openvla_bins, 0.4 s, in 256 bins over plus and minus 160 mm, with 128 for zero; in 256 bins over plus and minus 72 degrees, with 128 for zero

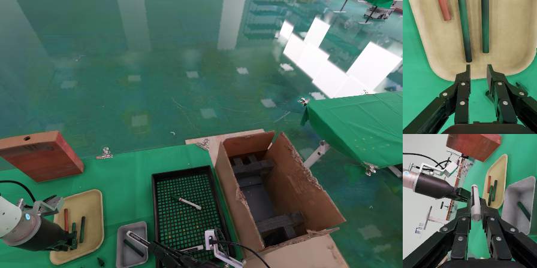R -135 323 511, -90 -27 33, 21 40 89, 13. L -436 374 595, -8 65 76, 96 -15 23, 22. Camera 778, 7 -65 -75

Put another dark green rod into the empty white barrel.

128 128 128 128 128 128 0 118 125 130 128 124 124 59
